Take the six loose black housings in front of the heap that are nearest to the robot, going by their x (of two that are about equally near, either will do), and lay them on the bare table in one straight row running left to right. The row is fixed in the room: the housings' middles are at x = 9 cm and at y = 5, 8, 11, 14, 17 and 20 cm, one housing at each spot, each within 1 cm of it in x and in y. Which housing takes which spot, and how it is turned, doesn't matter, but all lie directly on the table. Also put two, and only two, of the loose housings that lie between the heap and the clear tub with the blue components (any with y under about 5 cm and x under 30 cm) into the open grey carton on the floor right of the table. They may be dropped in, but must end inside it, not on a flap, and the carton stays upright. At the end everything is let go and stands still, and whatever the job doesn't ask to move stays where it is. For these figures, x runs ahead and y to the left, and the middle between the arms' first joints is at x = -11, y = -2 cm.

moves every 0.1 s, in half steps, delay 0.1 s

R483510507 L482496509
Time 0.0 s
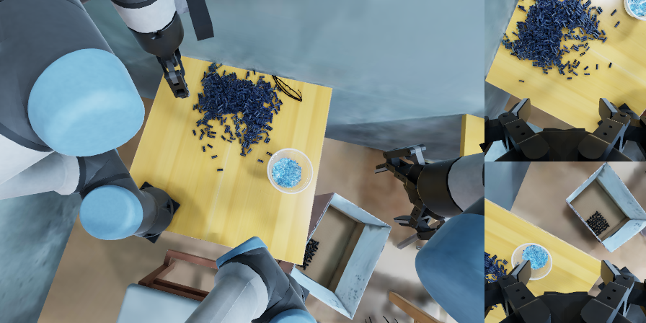C578 R572608257498600500528501404085 L472607317498600501529501404085

R467520515 L466492519
R430542531500496500500 L426484540
R404558542500492500500 L401480555
R377574551500486500500 L375476566
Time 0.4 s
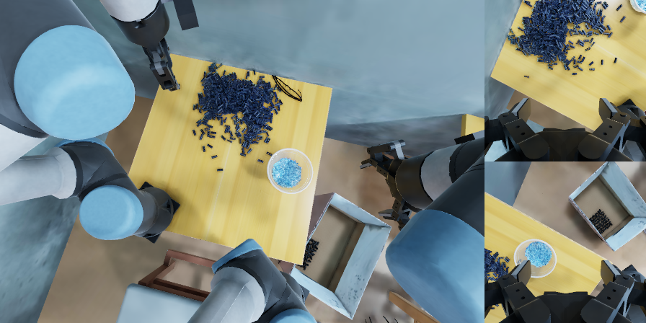C578 R564612261498600501530501404085 L464605321498600501529502404085

R370578555500484500500 L370474570
R364582557498482501500 L373476567
R364584557498480501500 L383478564
R362582557498480499500 L415484545
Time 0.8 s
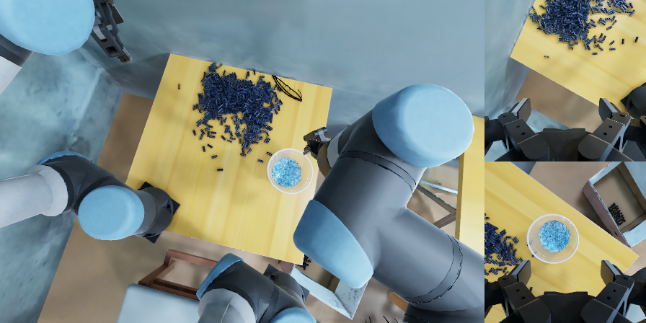C578 R541626271499600501539501408085 L441600334498600501529502404085

R362580557499480498500 L438488533
R360576558498480499500 L473496514
R362574555498480501500 L485500506
R360570558498480501500
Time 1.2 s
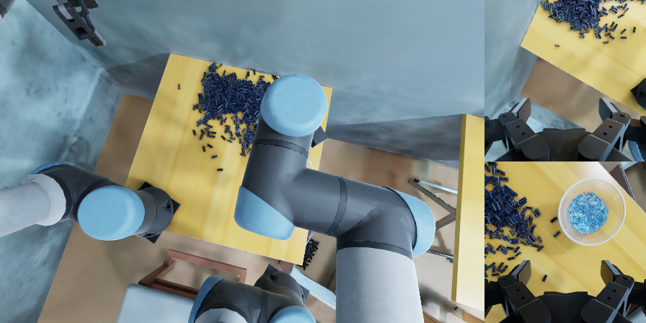C578 R516639282500600501551501414085 L431598339498600501529502404085

R360566558499482498500
R370558555499486498500
R381550550499490498500
R414536535
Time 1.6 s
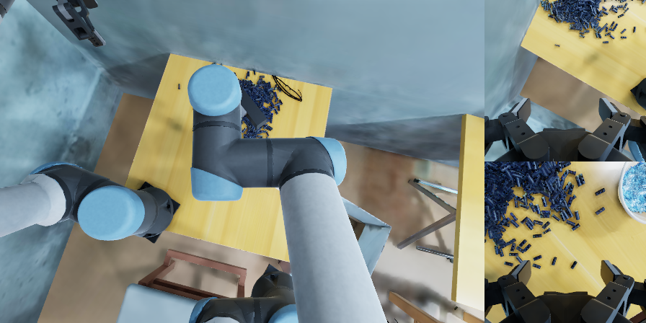C578 R491650293500600501560500420085 L431598339498600501529502404085

R438526525
R473514509
R488508503
hold
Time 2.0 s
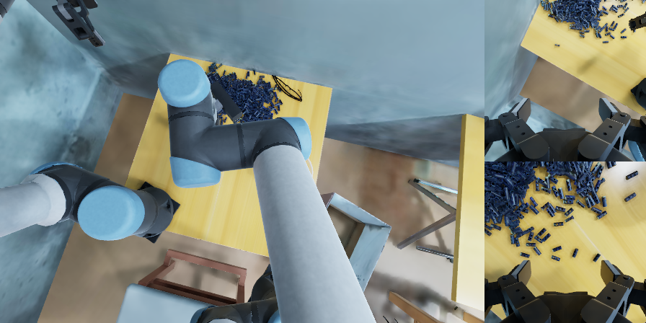C578 R481654297500600501561500421085 L431598339498600501529502404085

hold
hold
R496522501498500501460
R491540505498500501460
R482574509498500501460
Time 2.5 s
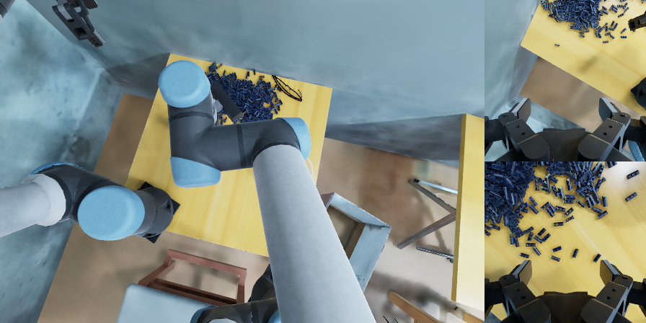C578 R481656298500600500561500421075 L431598339498600501529501404085

R473594509500500500463
R477588508500502500480
R483564505500502500489
R492530502
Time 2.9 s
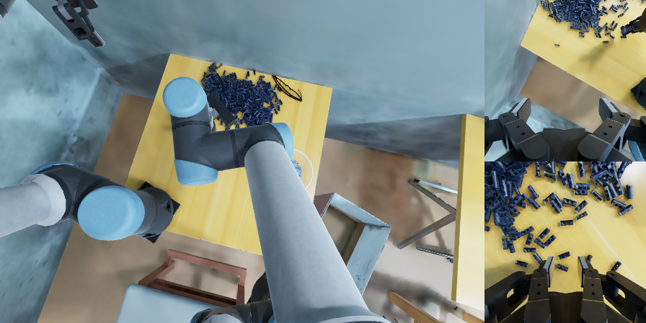C578 R477670300500600500560500420030 L431598339498600501529501404085

R496514499
hold
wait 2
R499512498
R501522498500498500500
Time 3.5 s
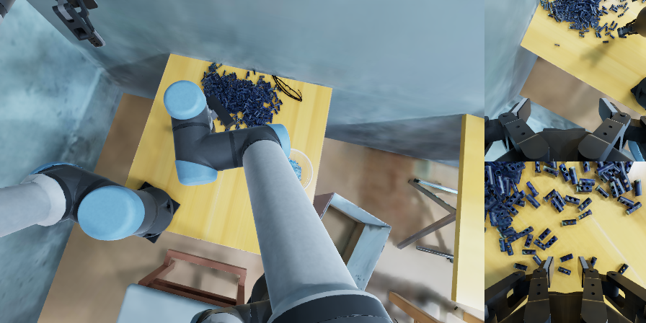C578 R476673300500600500560500420031 L431598339498600501529501404085

R501526498
R500524500
R500518500
R500512500
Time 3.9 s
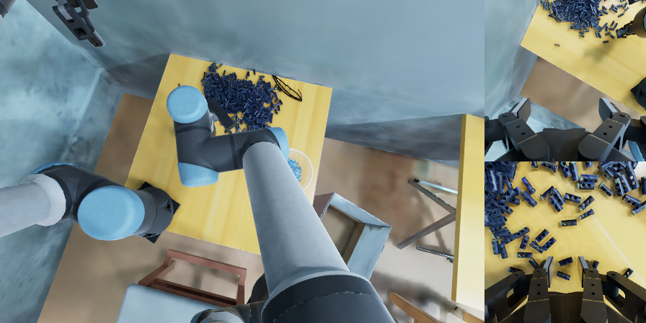C578 R476677300500600500561500421031 L431598339498600501529501404085

R500504500
hold
hold
hold
R500498500500498500469
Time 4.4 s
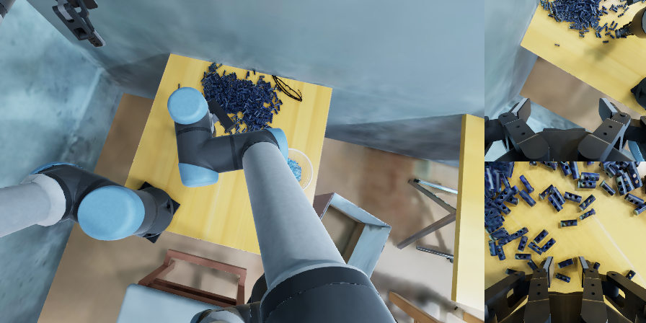C578 R476678300500600500561500421031 L431598339498600501529501404085

R500498500500498500469
R500490500500500500471
R501484502500500500482
R509464485500516500482
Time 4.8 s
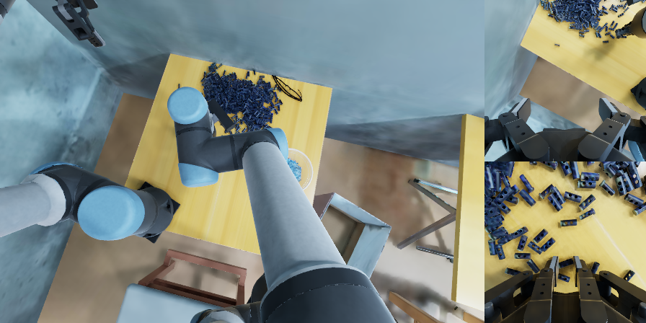C578 R476678299500600500561500421018 L431598339498600501529501404085

R515450471500530500482
R533456437500570500490
R544474416502598499490
R551490397502620499490
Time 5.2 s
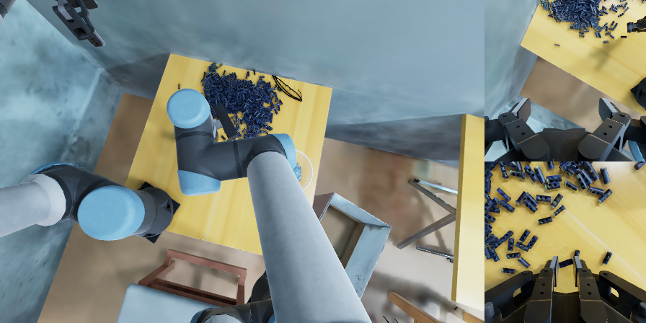C578 R480671292500600499538499407018 L431598339498600501529501404085

R550492400502622499490
R548504407502610499490
R547514411502600499490
R530526442502562501490
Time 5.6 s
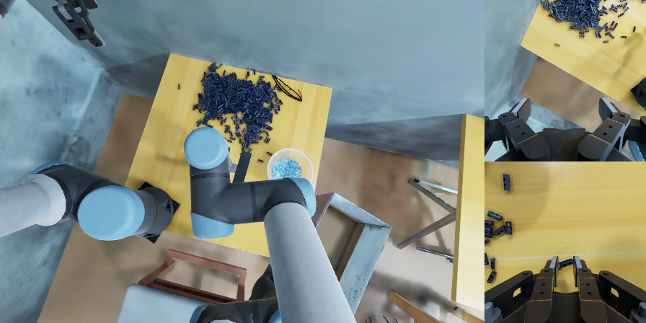C578 R489672274501600499466500406018 L431598339498600501529501404085

R518532468501532502490
R505526495
R503520497
R501508502
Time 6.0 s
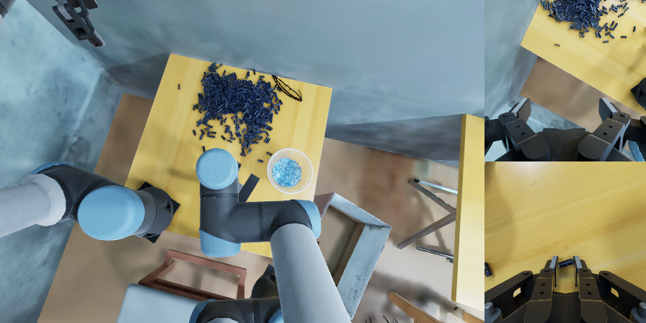C578 R492677268500600500447500415018 L431598339498600501529501404085

R500504500
hold
hold
R500490500500500500514
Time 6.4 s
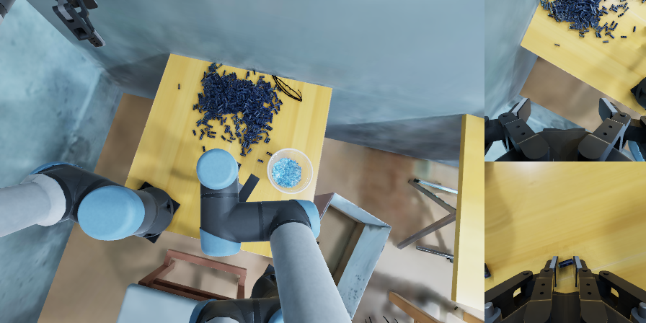C578 R492677268500600500447500415018 L431598339498600501529501404085

R500480500500502500511
R493466514502538499511
R487458528502576499500
R477470547502610499500
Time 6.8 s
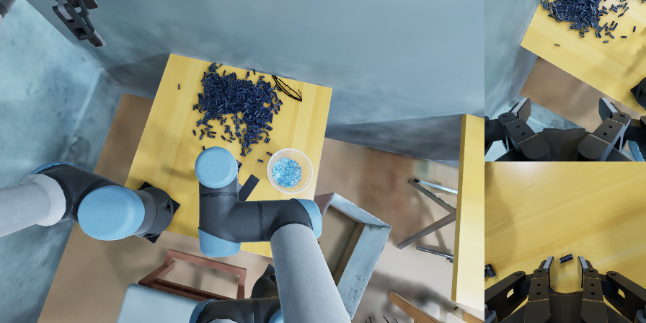C578 R491674269500600499437500423030 L431598339498600501529501404085

R473486555500620500500
R473502553500598500500
R475504546500572500500
R484504527500532500500
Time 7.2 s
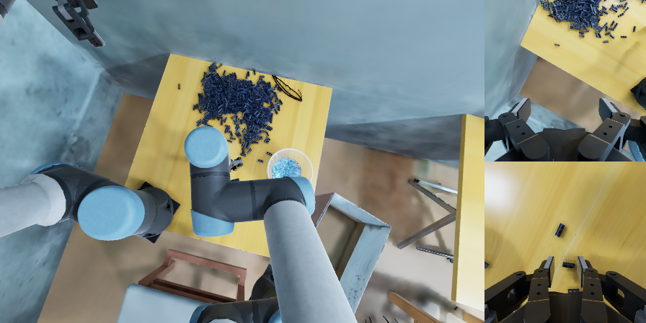C578 R487672277500600500402500479029 L431598339498600501529501404085

R491500515502514499500
hold
hold
hold
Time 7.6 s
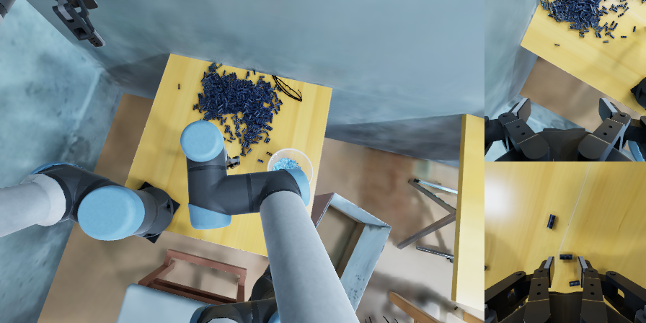C578 R486672280500600500401500489029 L431598339498600501529501404085

hold
R500510500500504500500
R500522500500508500500
R500530500500508500500
R499530498
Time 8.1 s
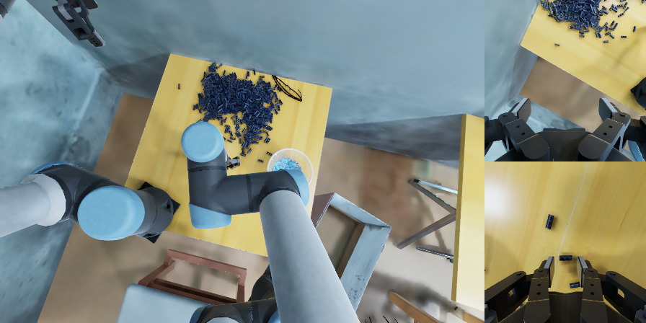C578 R486674280500600500400500492029 L431598339498600501529501404085

R499522498
R499514498
R501506498
R501504498
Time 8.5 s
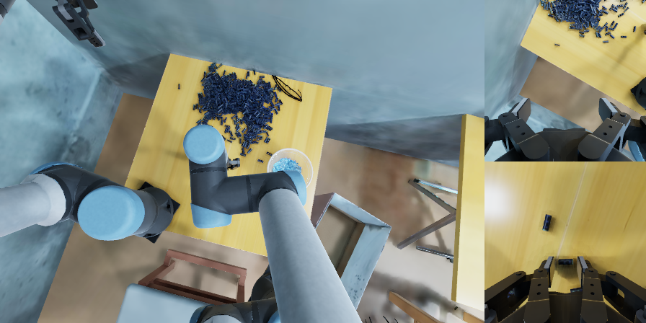C578 R486678280500600500400500493029 L431598339498600501529501404085

hold
hold
hold
R500500500500500500470
R500498500500500500470
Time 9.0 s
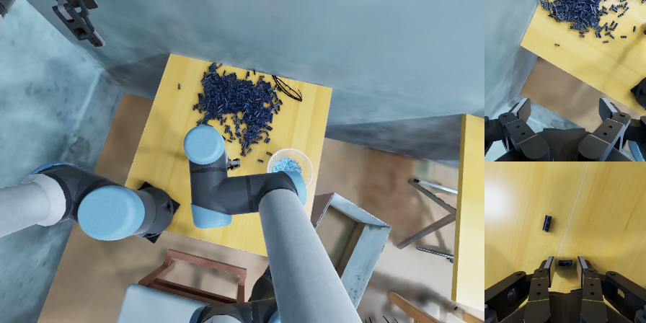C578 R486678280500600500400500493028 L431598339498600501529501404085

R500490500500500500473
R501478498498498501483
R495468495500460500482
R487456491500420500482
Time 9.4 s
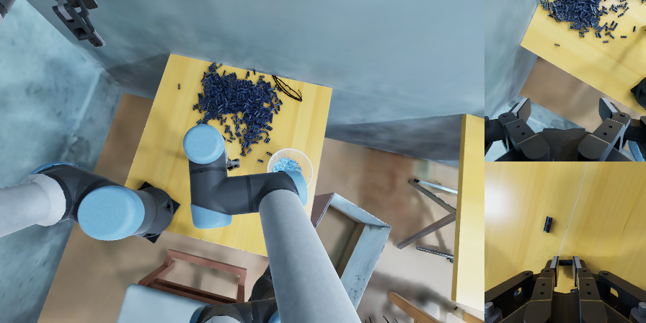C578 R486676279500600499400500490017 L431598339498600501529501404085

R474470486502384499490
R466486482500378500490
R471512485500398500490
R480526489500424500490
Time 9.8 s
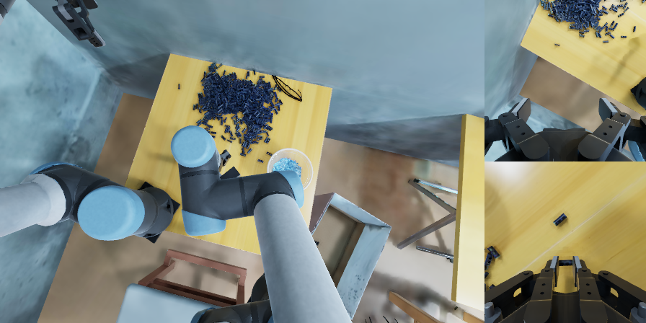C578 R481672276500600500428500431017 L431598339498600501529501404085

R493528496500464500490
R497520497500484500490
R500510500
R500504500
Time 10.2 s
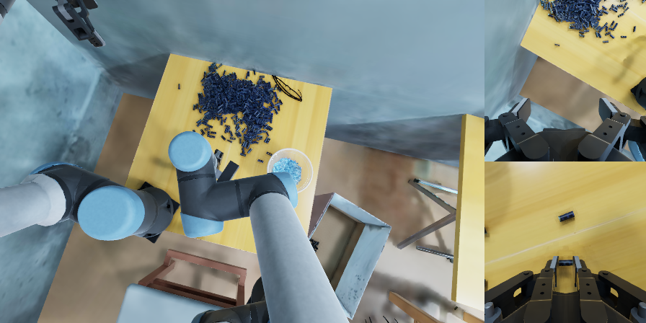C578 R480676276500600500447500415017 L431598339498600501529501404085

hold
hold
hold
R500492500500500500514
R500486500500500500511
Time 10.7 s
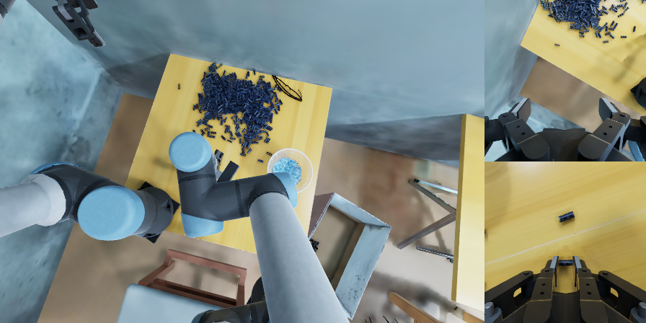C578 R480677275500600499447500415017 L431598339498600501529501404085

R495472514501488502511
R491464527502474501500
R480470557502440501500
R474482575502414499500
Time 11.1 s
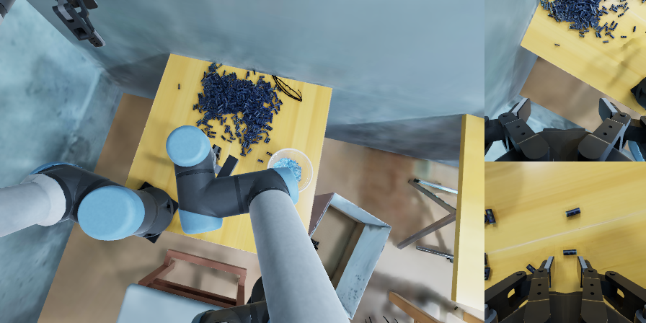C578 R479672278500600500457500410029 L431598339498600501529501404085

R469496587500398500500
R470502582500402500500
R476506564500436500500
R482506548500466500500
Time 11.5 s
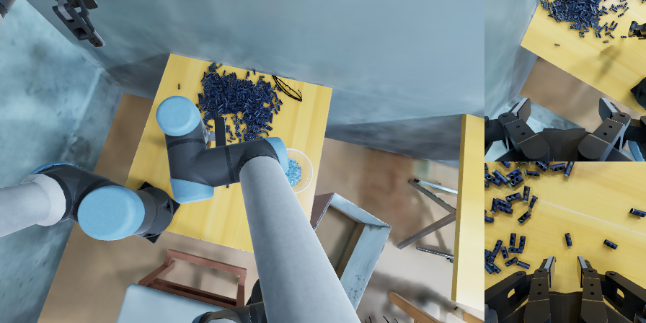C578 R474672293500600500514500401029 L431598339498600501529501404085

R491504521500492500500
R496502509
hold
hold
